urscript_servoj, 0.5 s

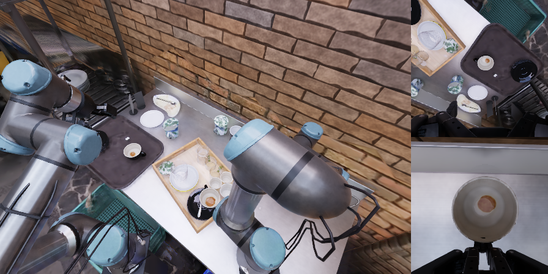R joints 44 -88 131 -128 -91 -190, 357 -441 59, -7 5 -100, -59 -81 0, 14. L joints 73 -127 112 -103 -83 -15, 370 317 432, 49 -2 -87, 1 100 -2, 88. Camera -129 -56 958, 62 1 -79, 2 -100 1
servoj([0.7738, -1.5372, 2.2822, -2.2285, -1.5848, -3.3149]) # right
rq_move(215) # right
servoj([1.2725, -2.2155, 1.9524, -1.8017, -1.4459, -0.2677]) # left
rq_move(0) # left

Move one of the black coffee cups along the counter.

servoj([0.7600, -1.4728, 2.2803, -2.2917, -1.5860, -3.3304]) # right
rq_move(245) # right
